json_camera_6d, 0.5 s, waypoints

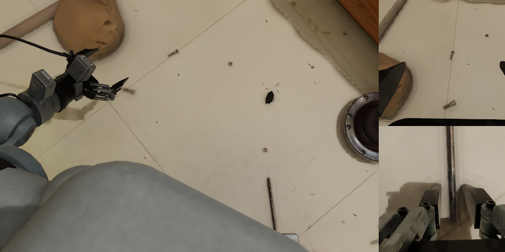R 240 310 1159, -4 -25 97, 99 -10 2, 26. L -181 -149 1004, 57 -48 67, 72 68 -12, 101. Camera 1207, 0 -17 -99
{"right": {"position": [0.240, 0.310, 1.159], "rotation": [-0.093, -0.964, -0.250, 0.995, -0.100, 0.015], "gripper": 0.026}, "left": {"position": [-0.181, -0.149, 1.004], "rotation": [0.398, -0.549, -0.735, 0.719, 0.684, -0.122], "gripper": 0.101}}

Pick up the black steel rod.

{"right": {"position": [0.240, 0.312, 1.160], "rotation": [-0.091, -0.965, -0.244, 0.995, -0.099, 0.020], "gripper": 0.000}, "left": {"position": [-0.181, -0.149, 1.004], "rotation": [0.398, -0.549, -0.735, 0.719, 0.684, -0.122], "gripper": 0.101}}
